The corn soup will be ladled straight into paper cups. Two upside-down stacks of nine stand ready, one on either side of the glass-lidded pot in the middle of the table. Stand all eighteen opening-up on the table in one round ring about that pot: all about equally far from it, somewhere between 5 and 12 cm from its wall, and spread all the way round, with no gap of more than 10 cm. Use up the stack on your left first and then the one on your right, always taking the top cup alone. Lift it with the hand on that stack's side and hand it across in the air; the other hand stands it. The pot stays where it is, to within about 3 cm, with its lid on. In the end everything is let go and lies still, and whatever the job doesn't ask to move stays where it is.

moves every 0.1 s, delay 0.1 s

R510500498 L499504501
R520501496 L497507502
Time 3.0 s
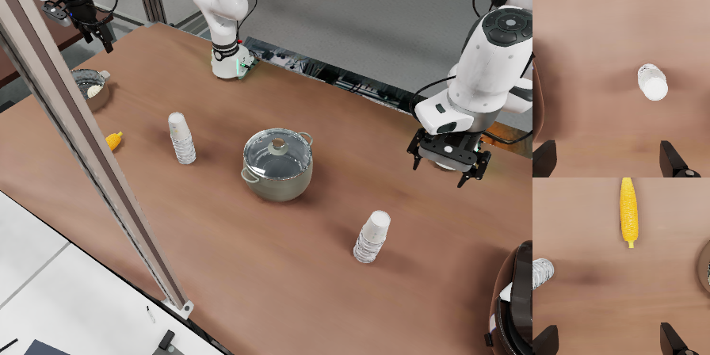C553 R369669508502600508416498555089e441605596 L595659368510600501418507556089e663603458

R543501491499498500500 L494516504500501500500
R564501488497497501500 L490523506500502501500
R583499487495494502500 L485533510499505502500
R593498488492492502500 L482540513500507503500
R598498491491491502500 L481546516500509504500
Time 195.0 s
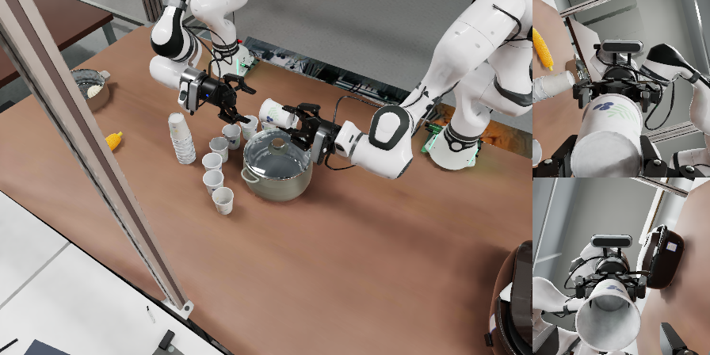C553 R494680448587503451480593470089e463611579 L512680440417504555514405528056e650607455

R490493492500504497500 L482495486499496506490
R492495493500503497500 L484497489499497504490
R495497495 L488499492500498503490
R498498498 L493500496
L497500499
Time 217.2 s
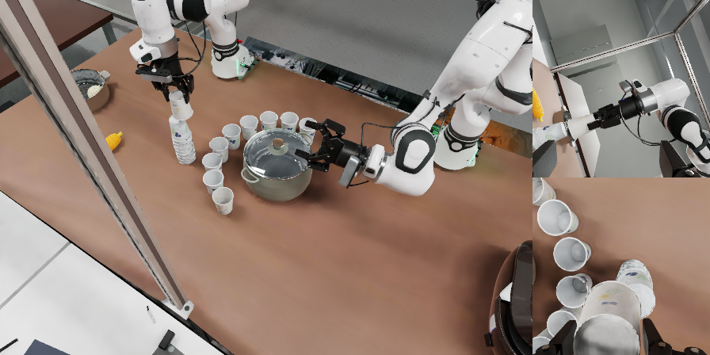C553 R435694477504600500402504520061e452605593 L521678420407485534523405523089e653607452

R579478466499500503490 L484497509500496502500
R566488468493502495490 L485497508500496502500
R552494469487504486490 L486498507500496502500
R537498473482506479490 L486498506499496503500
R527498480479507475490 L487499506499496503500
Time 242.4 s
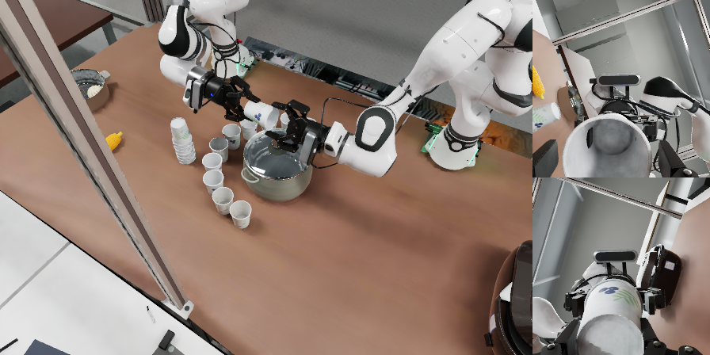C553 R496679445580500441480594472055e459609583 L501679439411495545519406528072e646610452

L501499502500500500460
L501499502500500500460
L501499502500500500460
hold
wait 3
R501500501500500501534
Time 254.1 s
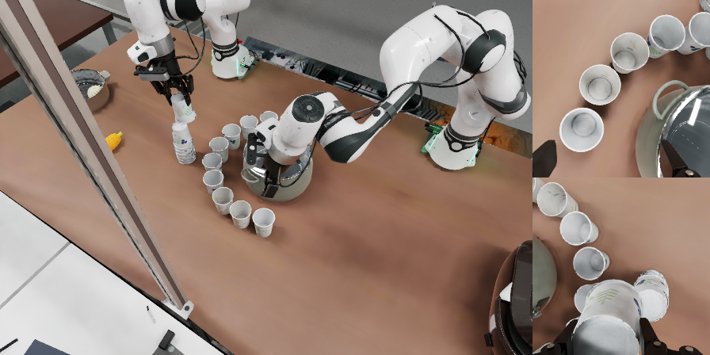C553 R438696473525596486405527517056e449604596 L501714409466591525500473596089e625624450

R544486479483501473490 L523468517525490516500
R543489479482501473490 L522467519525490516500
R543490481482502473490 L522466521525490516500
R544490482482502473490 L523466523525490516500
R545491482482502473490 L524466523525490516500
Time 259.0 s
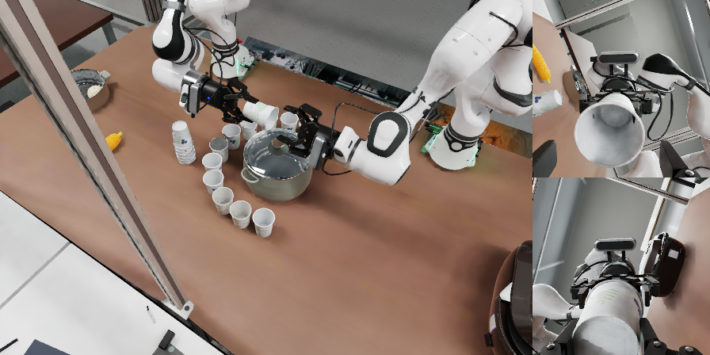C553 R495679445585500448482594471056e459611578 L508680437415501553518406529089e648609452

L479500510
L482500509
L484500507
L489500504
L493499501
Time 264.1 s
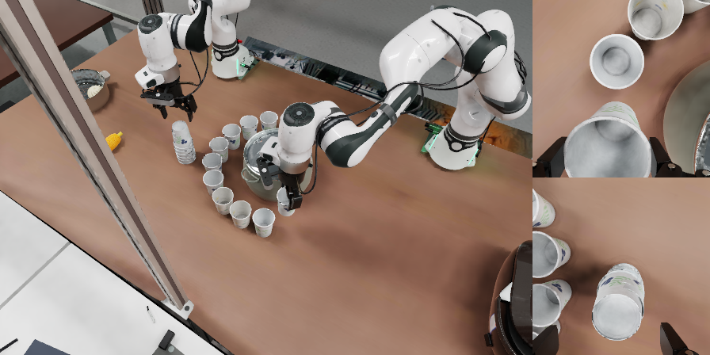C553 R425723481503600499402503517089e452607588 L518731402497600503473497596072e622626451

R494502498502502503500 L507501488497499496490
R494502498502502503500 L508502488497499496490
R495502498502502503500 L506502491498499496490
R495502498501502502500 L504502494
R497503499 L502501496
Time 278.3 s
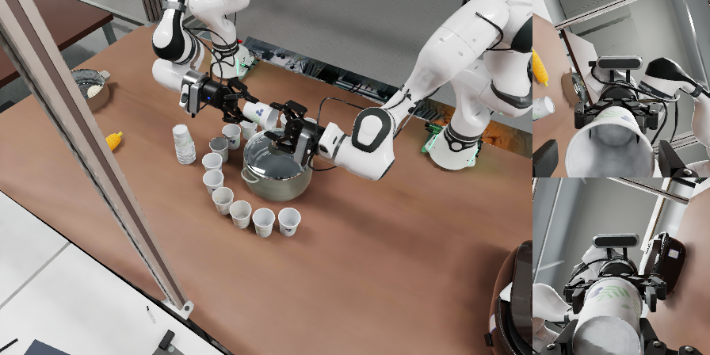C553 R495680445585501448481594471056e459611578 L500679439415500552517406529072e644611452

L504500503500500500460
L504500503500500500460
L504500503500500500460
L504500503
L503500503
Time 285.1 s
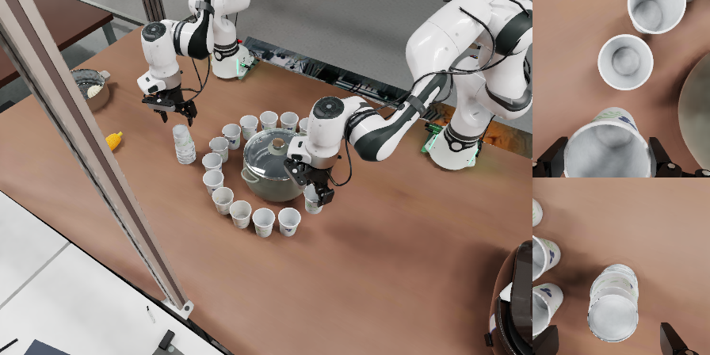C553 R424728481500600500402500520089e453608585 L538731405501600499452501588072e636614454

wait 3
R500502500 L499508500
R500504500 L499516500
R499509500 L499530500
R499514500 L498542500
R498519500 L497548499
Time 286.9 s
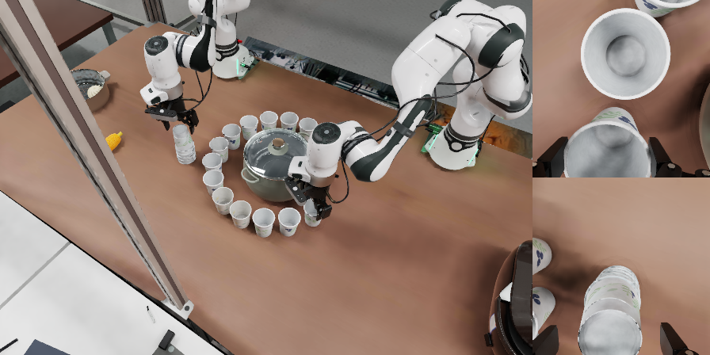C553 R423738481500600502402500520089e456610579 L540754405500600499453501588072e629621450

R499509501 L495513498
R499508501 L495510498
R499508501 L495508498
R500507501 L495506498
R500505501 L495505497
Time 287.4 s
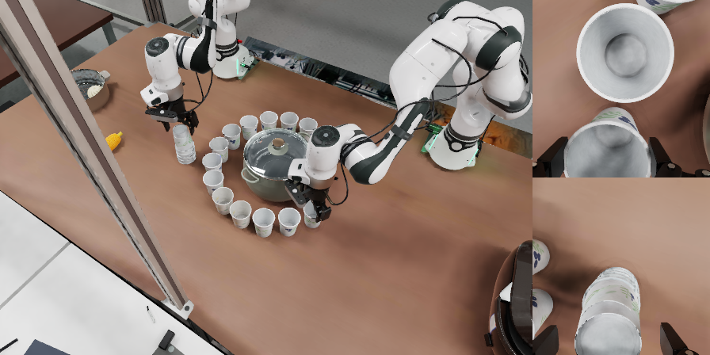C553 R423740482500600501402500520089e456611578 L540756406501600499453501588072e628622450

R500502500 L495502497
L496501497
L498501498
hold
hold
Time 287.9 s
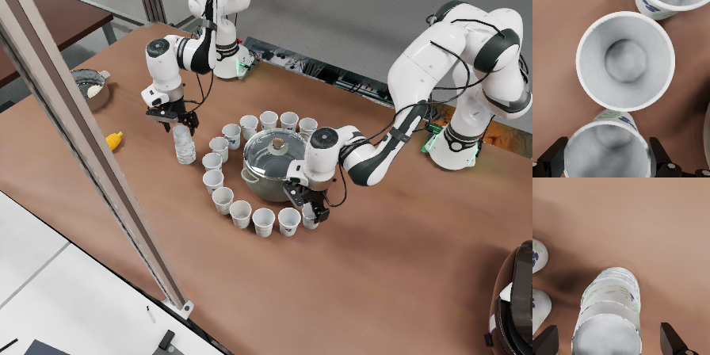C553 R423741482500600500402500520089e456611578 L538757405500600499452501588072e627623449

hold
hold
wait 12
R500500501500500500460 L501501501500500499518
R500500501500500500460 L501501501500500499518
R500500501500500500460 L501501501500500499518
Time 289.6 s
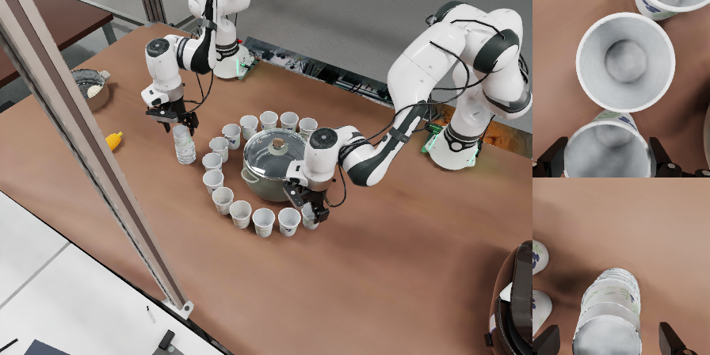C553 R423741481500600500402500519070e456611578 L539757405501600499453501588078e627623449

R500500501500500500460 L499499500500500500511
R500500501500500500460 L496485499
R500500501500500500460 L495472498
R500490501500500500460 L496448499
R500480501 L499426501
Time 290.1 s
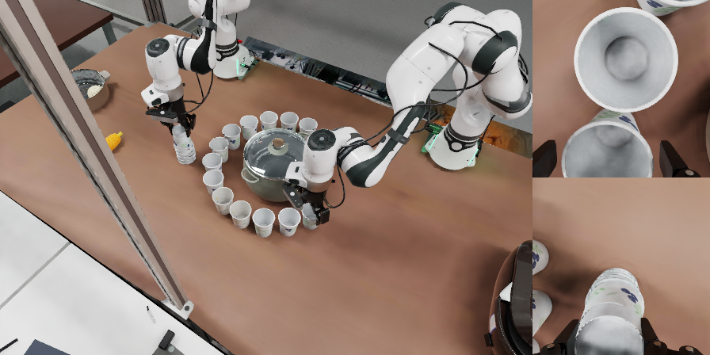C553 R423741481500600500402500519056e455610579 L538756404502600500453501588089e628622450

R500454501 L500406504
R500432503 L500395507
R508415500499500497490 L499392512
R517408497496501494490 L497395515500500502500
R529422492491501486490 L494412517507499511500
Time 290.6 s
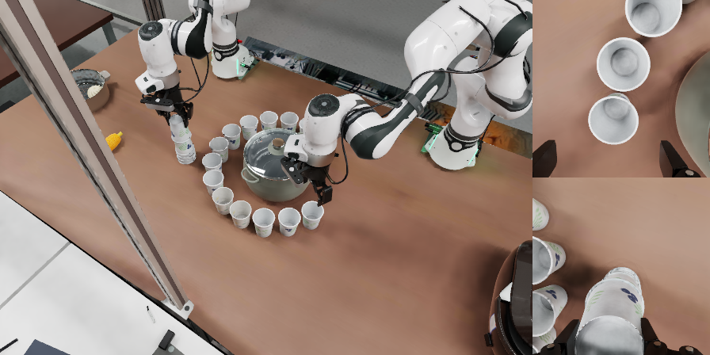C553 R425720479505600498402505518056e453607587 L536721405502600499453501588089e637614454

R537439488488501481490 L491428518513498518500
R543457485486501475490 L491447519519498525500
R545468483485500473490 L495458518522499529500
R546475482484500472490 L496465518522498531500
R546478483483500472490 L496466520521497532500
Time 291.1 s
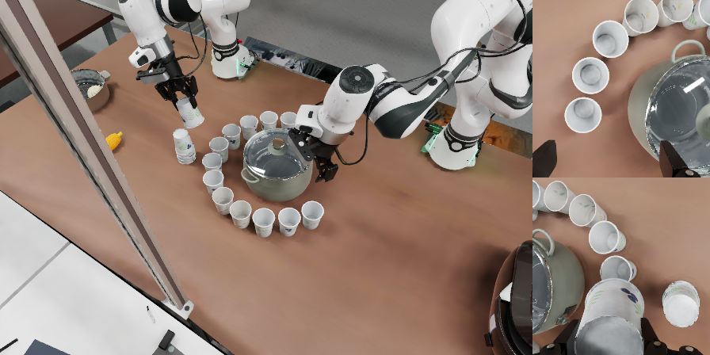C553 R441699471536591479409539515056e449604596 L531700410476595520453471583089e647608457

R548479483483500472490 L494465522520497532500
R548480483483500472490 L493464524520497532500
R549480483483501472490 L491465524519496532500
R549482484483501472490 L490466523519495532500
R549484484484500472490 L490469524519495532500
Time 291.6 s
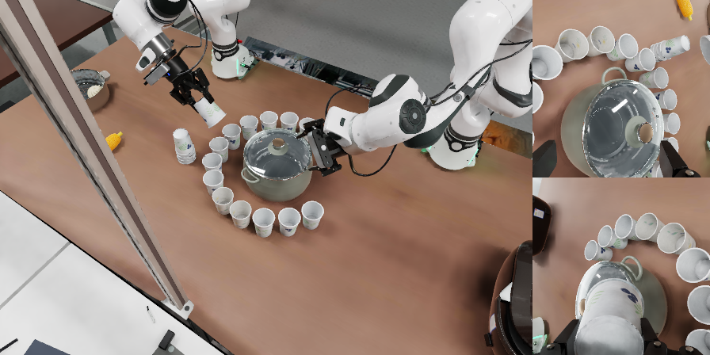C553 R462688461569559457435576499056e449604596 L525689417440567544470430565089e654605458

R549487483484500473490 L490470525519495532500
R548491480485500473490 L489473525520495531500
R548495477485500473490 L488475525520494531500
R547499477486499475490 L487479522518494530500
R545501476487499478490 L485485519517494528500
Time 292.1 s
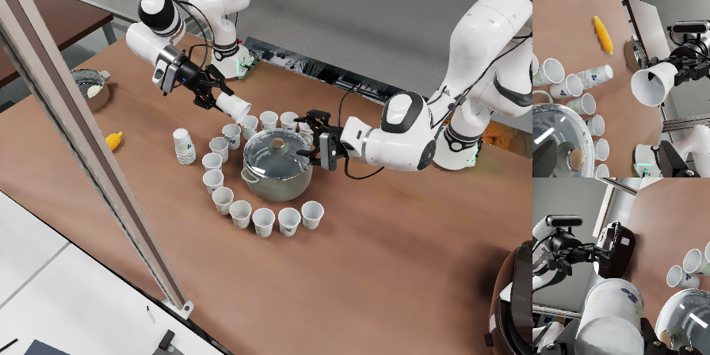C553 R478679454583520448465592480056e451606590 L520682427422531555495410544089e654606457

R544504477491499483490 L482490516514494524500
R544504477494499487490 L480493514512494521500
R537504479497499493490 L480495510508494515500
R530504482499499497490 L481496508505495511500
R519505487 L488495502502495507500
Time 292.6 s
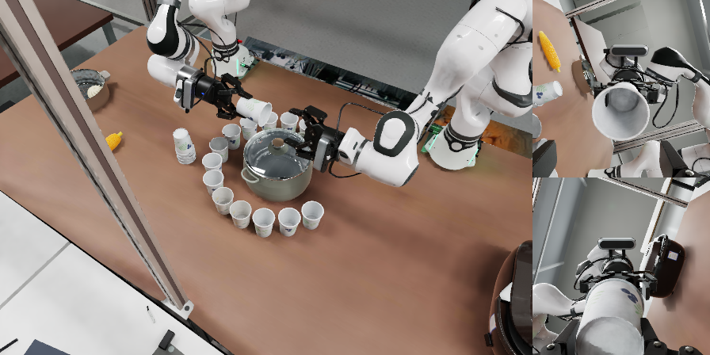C553 R494677446585499448482594469056e457610580 L513681435417505556514405528089e649608454

R510506492 L492492498500495506500
R505508494 L494491494499495505500
R503509496 L495491493499495505500
R503510496 L496492493499495504500
R503510496 L496492493499495504500
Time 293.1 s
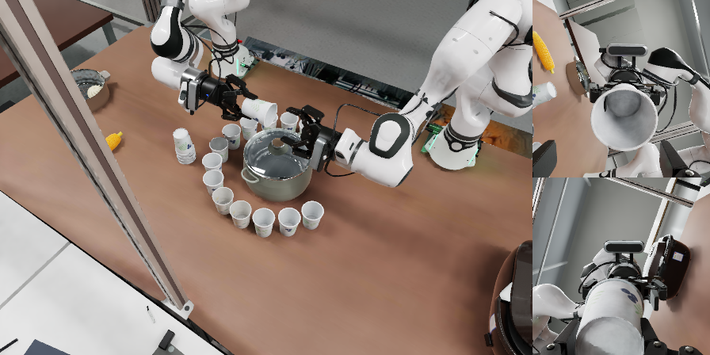C553 R495677445585498448483593469056e458610579 L512681436417503555515405528089e648609453

R503509496 L497494495499496503500
R503507496 L499497497499497502500
R502504497
R500502498
L501501502
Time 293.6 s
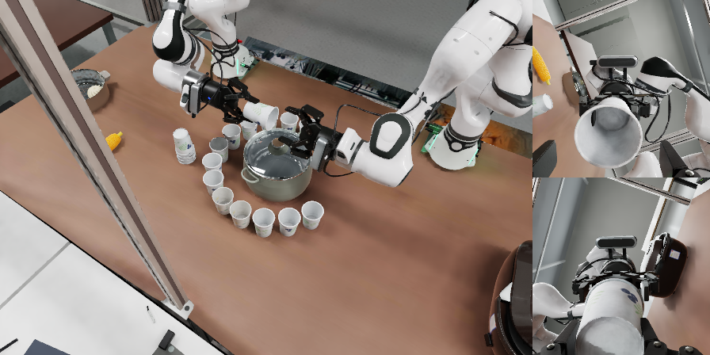C553 R496680444586500448482593470056e459611578 L511679434415500553518406529089e648609453

R498498500 L502502502
R499498501 L502501501
L503500501
L503499500
L502498500
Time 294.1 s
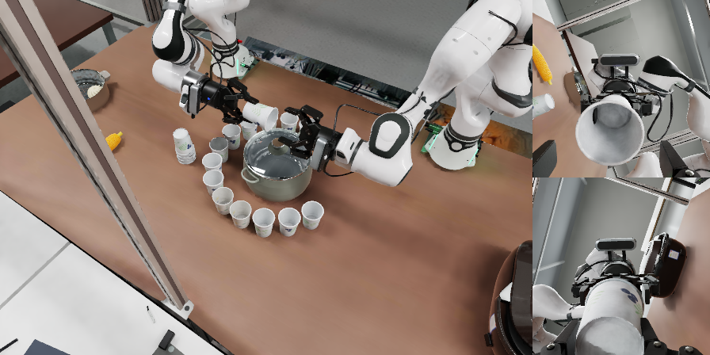C553 R495679444585500448482594470056e459611577 L511680435415501552517406529089e648608454

L502498500
R500499502 L502498500
R500499502
R500499502
R500499502
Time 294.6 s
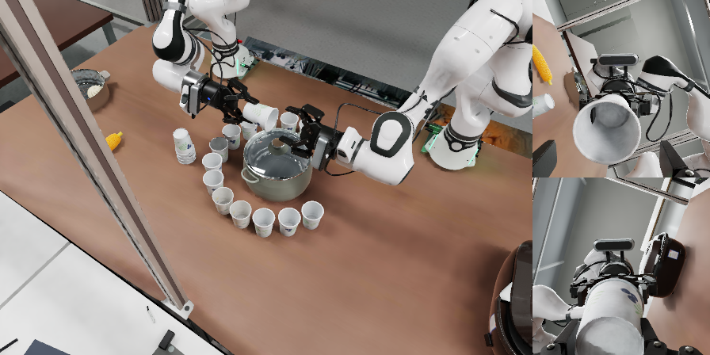C553 R496680444585500448482594470056e459611577 L511679435415501552517406530089e649608454

R500499502
R500499502
R500499502
R500499502
R500499502 L493501503
R500499502 L487501506
R500499502 L482502509
L477502510
L475502510
R500501502 L474502508
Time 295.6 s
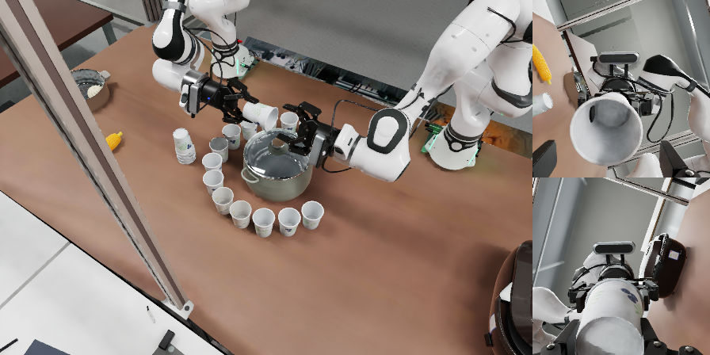C553 R495679444585500448482594470056e459611578 L508679439414501552516406529089e648608455

L475503506
L475504504
L479505501
L482505499
L486505497
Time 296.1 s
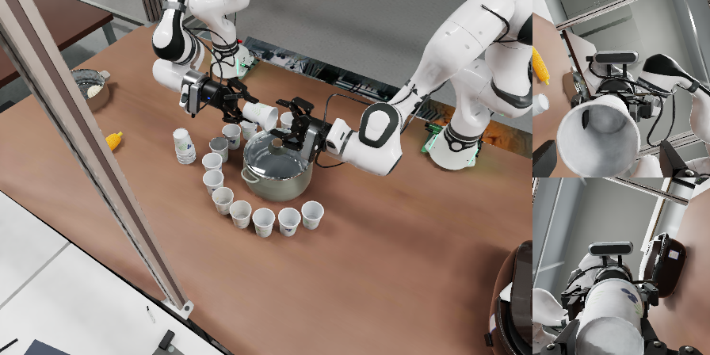C553 R495679444585500448482594471056e459611578 L504679441414501552516406530089e646609455

L487504496
L489504497
L492503497
L496501498
hold
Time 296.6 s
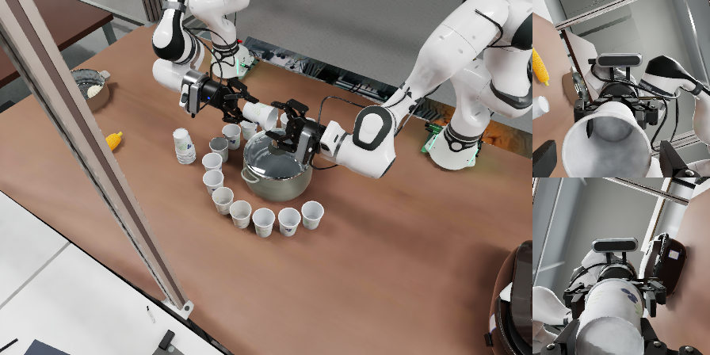C553 R495679444585500448482594471056e459611578 L501680440415501552517406529089e644610453

L502498499
L504498500
L504498501
L504499502
L504499502
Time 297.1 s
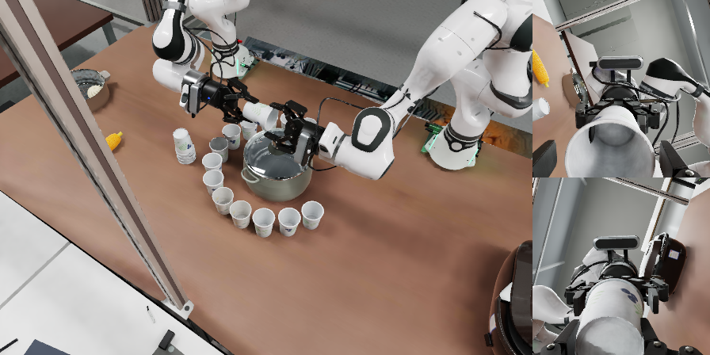C553 R495679445585500448482594471056e459611578 L500680440415501552517406529089e643611453

L504499502
L503499502500500500460
L503499502500500500460
L503499502500500500460
L503500502500500500460
L503500502500500500460
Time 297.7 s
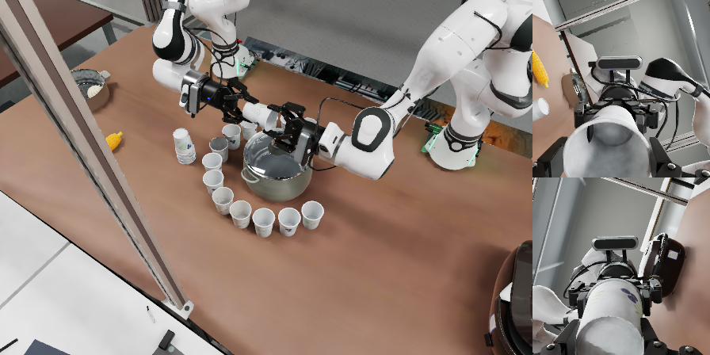C553 R495679444585500448482594471056e459611578 L500680440415500552517406529072e643611453

L503500502500500500460
L502500502
L502500502
L501500501
R498499500
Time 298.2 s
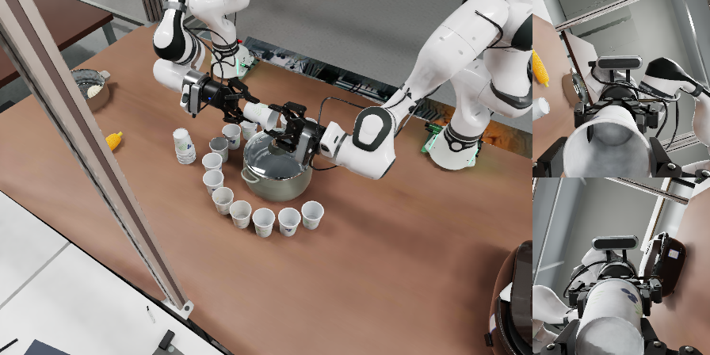C553 R496679445585500448482594471056e459611578 L501680440414501552517406529072e644610453

R498499500
R498499499
R498499499
R498499499
R498499499
R498499499
R498499499
R498499499
R498499499
R498499499
R498499499
R498499499
R498499499
R498499499
R498499499
R498499499
R498499499500500500534
R498499499500500500534
R490499504500500500534 L507500496
R483500510500500500525 L514500490
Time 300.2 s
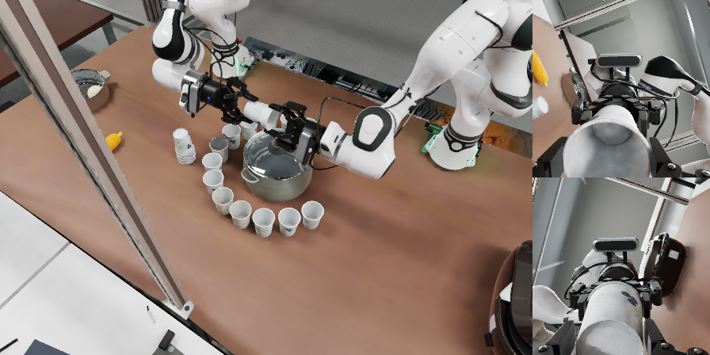C553 R493678444585500447482594470078e458611579 L502680441415500552517406529072e645610453

R470504523503499504511 L528504480498499496490
R458506535506499508500 L542509473495499492490
R454506541512499515500 L548515473491499483490
R454504542516500520500 L549517476488499477490
R460503538518501524500 L544518479486498472490
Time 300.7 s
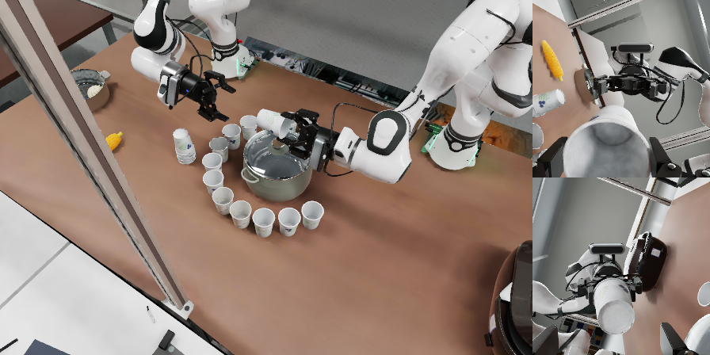C553 R474681453584517449468592477090e453608585 L514686434415512551507406534072e650607456

R465503534518501526500 L540517481485497470490
R468508531519501527500 L537519481485496470490
R468513528519501528500 L536521481485496470490
R468518524518501528500 L533524482484496470490
R468520520518500529500 L531525481484496471490
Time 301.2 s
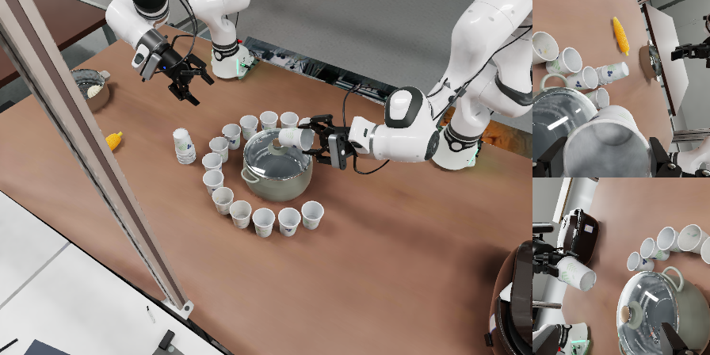C553 R454683466570557458436577498090e446604601 L529695429426551544473418550072e660603463

R468523517518500529500 L529525481484495471490
R468525515518500529500 L528525480483495472490
R469529513517501530500 L526525479483495472490
R470532512517501530500 L525524479483495473490
R473537510517500530500 L523525479483495473490
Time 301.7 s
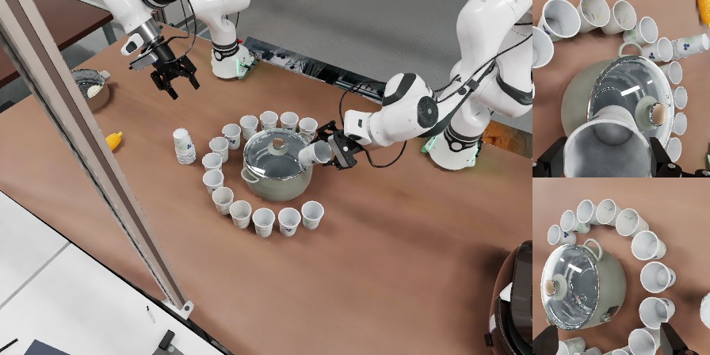C553 R437692476542587475412546514090e445603603 L542707425451582530445444562072e663602467

R475541507518500530500 L521525478482495473490
R476550504518500530500 L518527478482495474490
R477559501518500530500 L514528477483495475490
R482570498514499523500 L509531478485495477490
R486577495509499516500 L505533479486496479490
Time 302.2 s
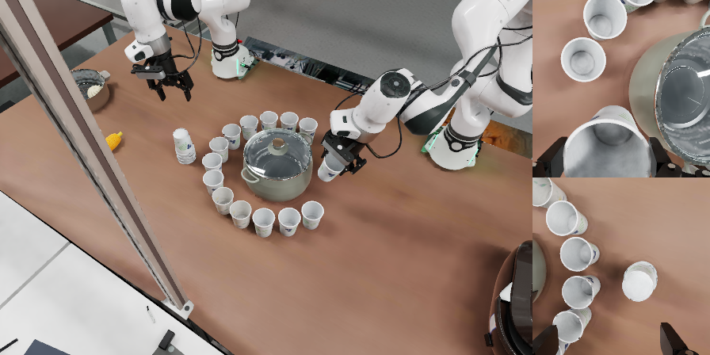C553 R425707483509600496403509521090e448604597 L554718423483598511429481568072e661602467

R493575494505499510500 L498533479489496483490
R497570496503499506500 L492532480491497487490
R502554497501498503500 L487527482494498492490
R506540495 L484522483495498496490
R510525494 L482511484496498498490
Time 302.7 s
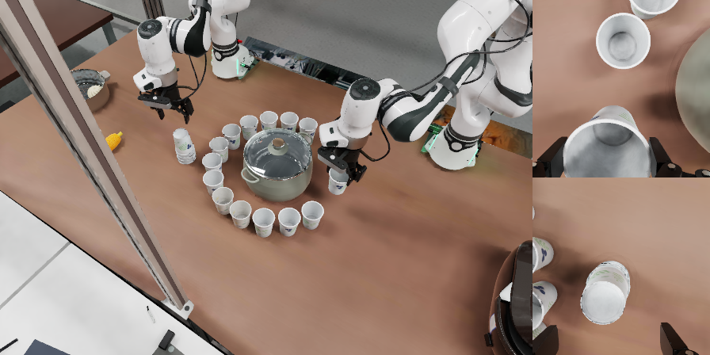C553 R420729483499600502402499522090e453607586 L560731421501600503426499568072e655604463

R512515494499498499500 L481503484496498500490
R513510494499498498500 L480498484496499501490
R514509494498498498500 L480496485496499501490
R514509494498498498500 L481496485496499501490
R514509494499497499500 L481497485496499501490
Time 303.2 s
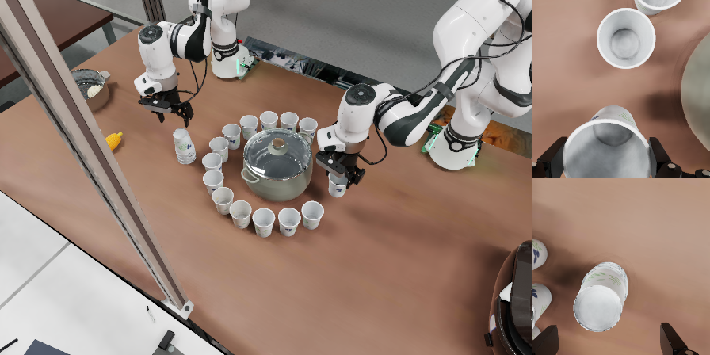C553 R420731483499600501402499522090e453608584 L559732420502600502426500567072e652605461

R512508495 L483498487496499501490
R509507496 L486499491
R505505497 L491500495
R501503499 L495500498
hold
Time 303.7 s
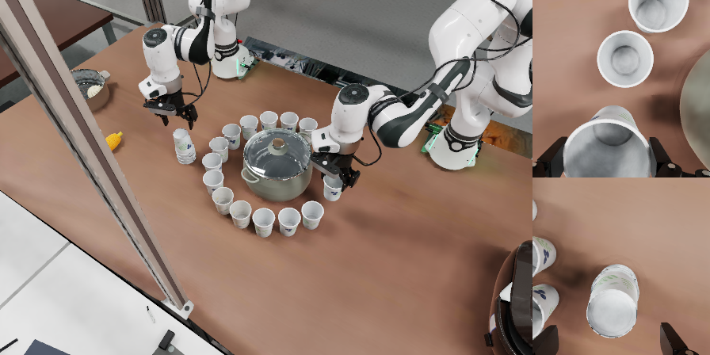C553 R423733482500600501402500519090e454609583 L554732417501600499426501567072e650606460

L502499500
R500497500 L502498500
R500497500 L503498501
R500497500 L503498501
R500497500 L503498501
R500497500 L503498501
R500497500 L503498501
R500498500 L503498501
R500498500 L503498501
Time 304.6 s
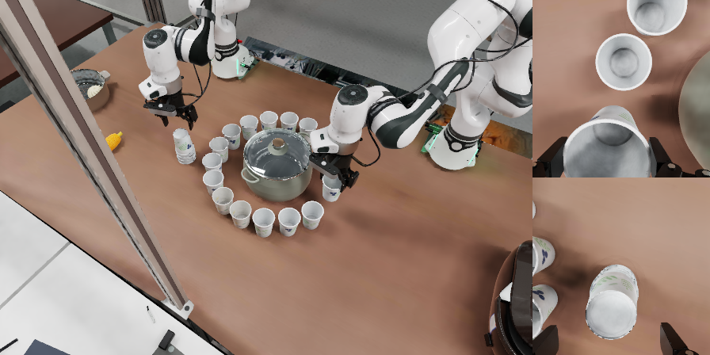C553 R423733482500600501402500519090e454609582 L554732417501600499426501567072e650606459

R500498500 L503498501
R500498500 L503499501
L503500501
L503500501
hold
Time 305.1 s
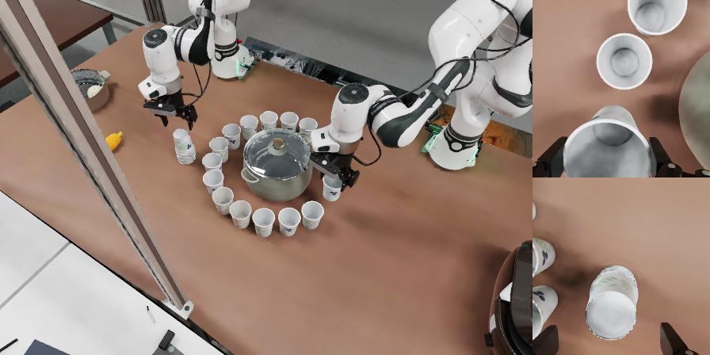C553 R423733481500600501402499519090e454609582 L555732417501600499426501567072e650606460

hold
hold
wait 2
R501502501 L499509499
R500504500 L499517500
R500509499 L499531500
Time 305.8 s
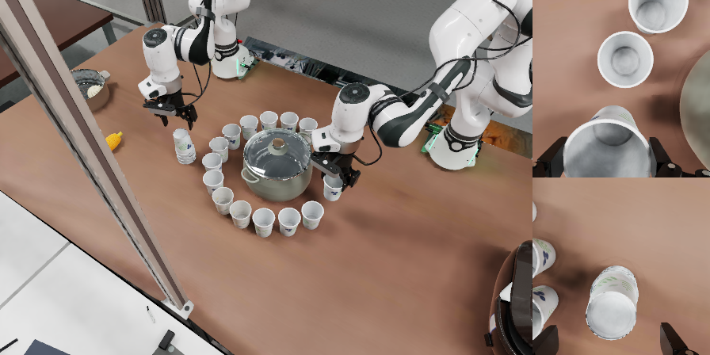C553 R423733481500600500402500519090e454609582 L555732417501600498426501567072e650606459

R500513498 L499543500
R500518498 L497549499
R499523497 L496551499
R498527497 L495544498
R497528497 L494537497
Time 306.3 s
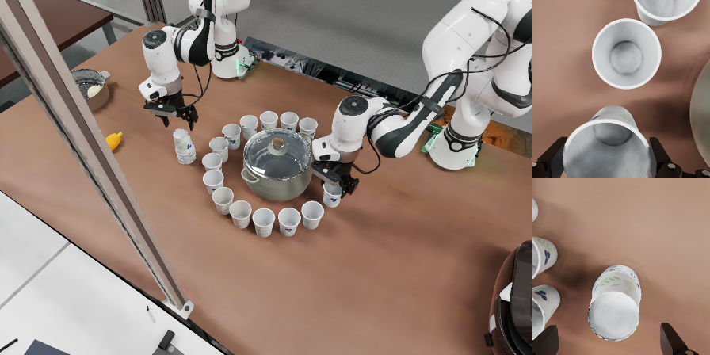C553 R424735481501600501402501519090e455609581 L556746418500600498426501567072e646609457

R496528496 L495529496
R497527497 L495523496
R497525497 L495519496
R498524497 L495518496
R498521497 L495518496
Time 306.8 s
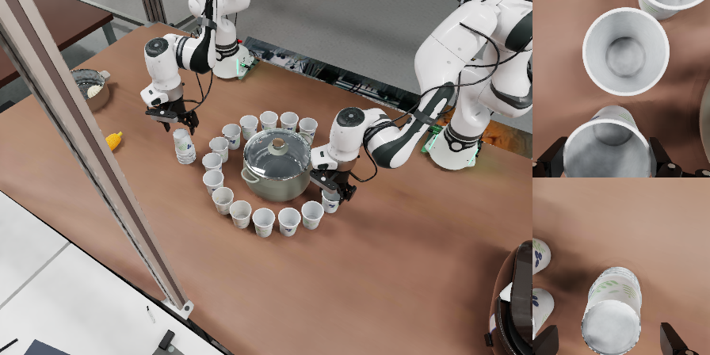C553 R423740481501600502402500519090e456611578 L556752418500600499426501567072e642611453

R498519497 L495519497
R497516498 L495517497
R497514498 L495514497
R497513498 L496511497
R497512498 L496509496
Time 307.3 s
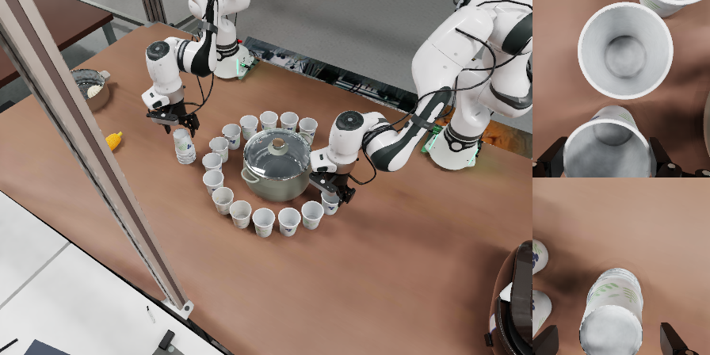C553 R423742481500600502402500519090e457612576 L556755418500600499426501567072e640612452

R497512498 L495508496
R497511499 L495507496
R498508499 L495506497
R498504499 L495503498
L496502499
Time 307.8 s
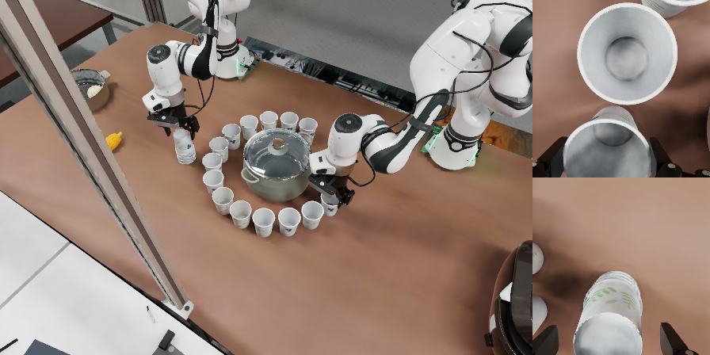C553 R423746481500600501402499519090e457613575 L555757417501600499426501567072e639613452

R500498499 L498502499
R501497499 L498502500
R501497499 L499502500
R501497499 L499502500
R501497499 L499502500
R501497499 L500502500
R501497499 L500502500
R501497500 L500502500
R501498500 L500502500
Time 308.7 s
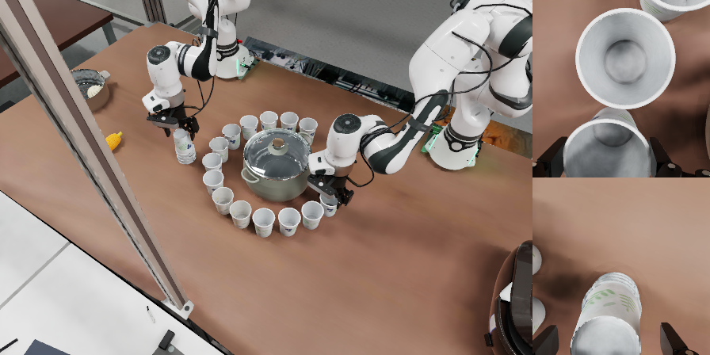C553 R423746480499600501402499519090e457613574 L555757417501600499426502567072e639613451

R501498501 L500502500
R501499501 L500502500
R501499502 L500502500
R501499502 L500502500
R501499502 L500502501
R501499502 L500502501
R501500502 L500502501
R501500502 L500502501
R501500502 L500502501
L500502501
L500502501
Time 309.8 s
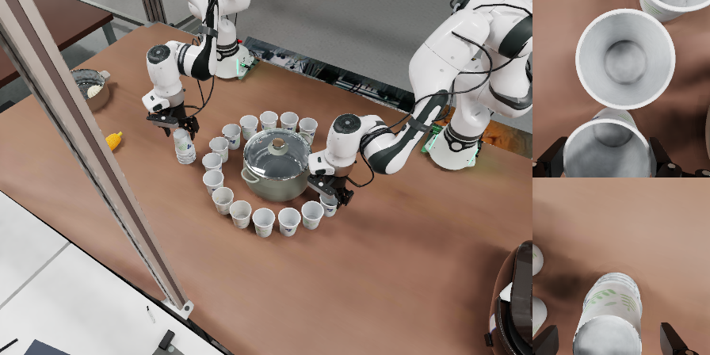C553 R423745480500600501402500519090e457613575 L555757417501600499426502567072e639614451

L500502501
L500502501
R500500501500500500460 L500502501501500500518
R500500501500500500460 L500502501501500500518
R500500501500500500460 L500502501501500500518
R500500501500500500460 L500501501501500500511
R500500501500500500460 L500490500
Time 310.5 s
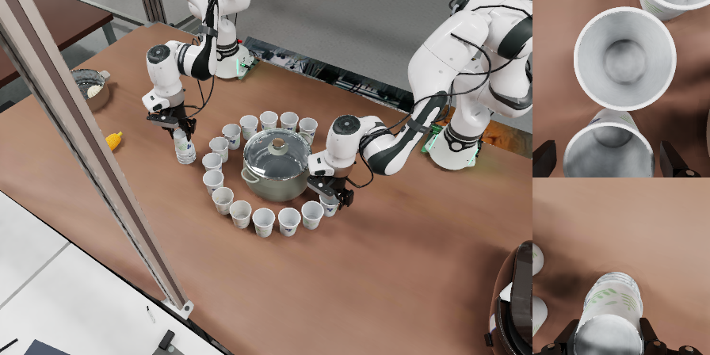C553 R423745480500600501402500519056e457613575 L555758417501600499426502567089e639614451

R500501501500500500460 L501479500
R500491501500500500460 L501458501
R500481501 L504438502
R500457500 L504417505
R498435500 L504404508
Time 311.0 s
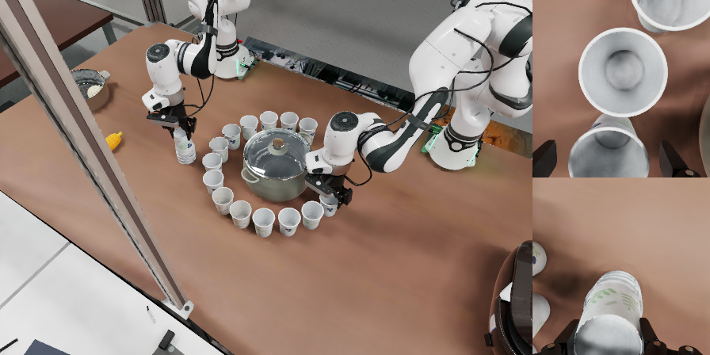C553 R424742481501600501402501519056e456611578 L552748415502600498425503566089e642612454

R503419496497501498490 L503400512503501503500
R509411493495502494490 L501402513504501505500
R518423489490502487490 L499417514508503513500
R523439486487502481490 L497431514512504519500
R530456482485501476490 L498446513515504525500
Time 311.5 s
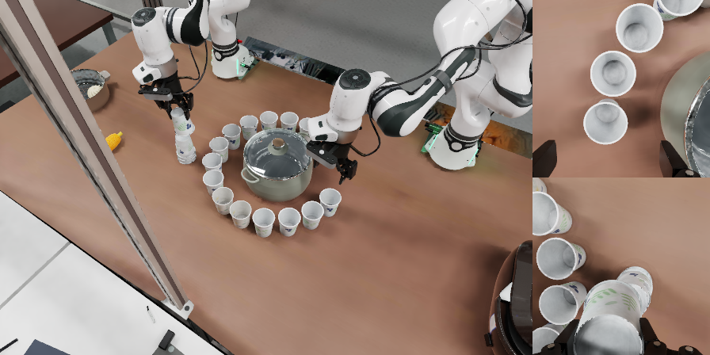C553 R430713478515599492403516519056e451606591 L547715417491600503426491567089e654605462

R531467481484500474490 L500456511515504527500
R532475481483500474490 L500461510514503528500
R533477481483501474490 L499462511513503529500
R534478482483501473490 L496462513513503530500
R534478482483501473490 L494461514513503530500
